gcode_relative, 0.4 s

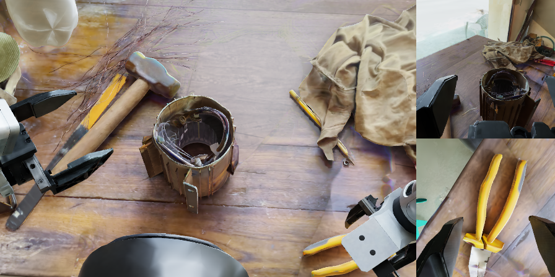R 151 -230 83, -15 19 -97, 79 61 0, 62. L 221 134 258, 61 -78 -17, -79 -62 1, 81. Camera 4 -24 754, 39 3 -92, 9 -100 0

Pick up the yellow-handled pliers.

T1 G91 G1 X-2.6 Y-7.1 Z-0.1 A0.0 B0.3 C-2.7 S61.0
